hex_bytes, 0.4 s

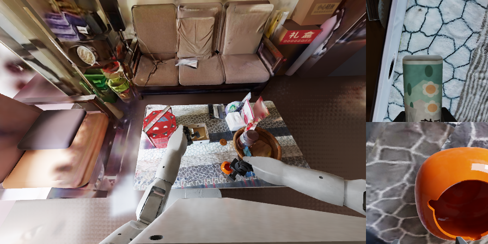R 354 898 139, 1 100 1, -71 0 71, 36. L 26 882 329, 19 98 -5, 32 -11 -94, 23. Base. Camera 997, -2 86 52, 100 2 0

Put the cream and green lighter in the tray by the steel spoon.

80080080080080080094EA997A7884783809909D28800800800
